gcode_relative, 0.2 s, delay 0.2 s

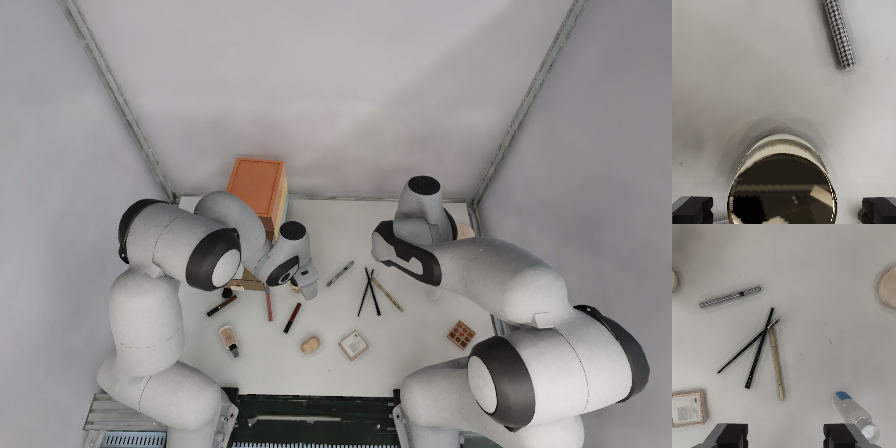R 373 -234 263, 0 0 -100, 50 -87 0, 38. L 384 68 54, -1 1 -100, -87 -50 1, 76. Camera -165 -30 1181, 56 -2 -83, 0 -100 2

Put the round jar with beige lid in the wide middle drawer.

T1 G91 G1 X0.0 Y0.0 Z0.0 A0.0 B0.0 C0.0 S39.6
T2 G91 G1 X0.2 Y0.2 Z0.8 A0.0 B0.0 C0.0 S77.3
